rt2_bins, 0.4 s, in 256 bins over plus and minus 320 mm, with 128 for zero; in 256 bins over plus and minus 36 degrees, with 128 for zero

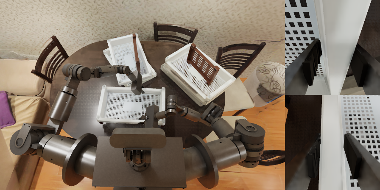R 261 20 145, 5 67 -74, 100 -6 1, 26. L 534 4 114, -2 -37 -93, 100 -5 -1, 31. Camera -126 -25 1325, 45 2 -89, 2 -100 -2

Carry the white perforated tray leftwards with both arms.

0 124 136 128 128 127 126 255 124 135 128 128 129 126 255
